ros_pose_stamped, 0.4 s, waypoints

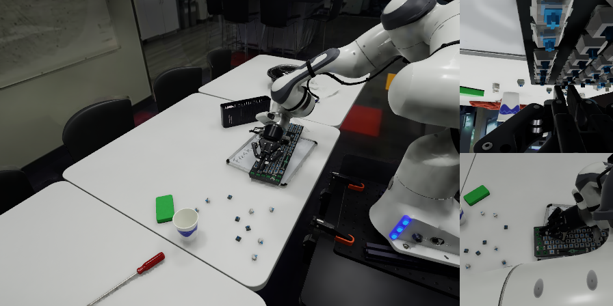R 438 -135 52, -4 82 -57, -100 -7 -4, 12. Camera 154 567 689, 41 -68 -60, -87 -50 -2
pose: {position: {x: 0.4379, y: -0.1348, z: 0.0517}, orientation: {x: -0.657, y: 0.597, z: 0.326, w: 0.326}}
gripper: {position: 0.0116}

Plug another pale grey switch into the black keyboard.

pose: {position: {x: 0.4510, y: -0.1136, z: 0.0911}, orientation: {x: -0.645, y: 0.657, z: 0.302, w: 0.247}}
gripper: {position: 0.0337}
